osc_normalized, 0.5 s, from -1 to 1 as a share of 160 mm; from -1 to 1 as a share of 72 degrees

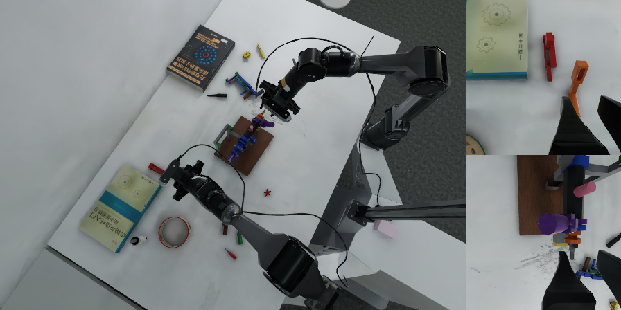R 393 -120 163, 26 23 -94, 96 -7 26, 37. L 546 202 78, 63 -5 -77, -5 -100 3, 35. Camera 321 237 876, 13 -22 -97, -87 -49 0

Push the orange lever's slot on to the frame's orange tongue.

[-0.002, -0.003, -0.004, -0.001, 0.001, 0.000, 0.20, 0.020, 0.004, -0.039, 0.000, 0.002, -0.003, 0.25]
